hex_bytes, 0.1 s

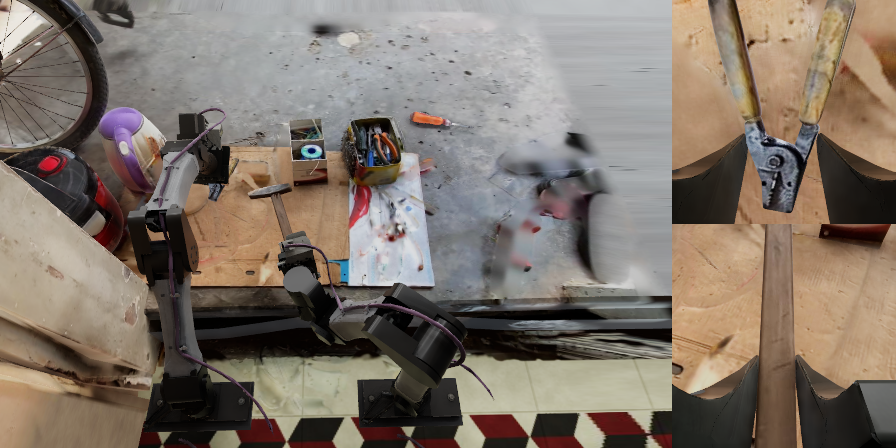R -88 855 420, -31 23 92, 95 -3 32, 26. L -319 886 663, 2 85 52, 100 -1 -2, 51. Camera 946, 2 86 51, 100 -2 0

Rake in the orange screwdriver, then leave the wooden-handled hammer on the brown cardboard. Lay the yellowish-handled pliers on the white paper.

9028BB7A47EB8627D1FFF70285D72F7F080381EE18
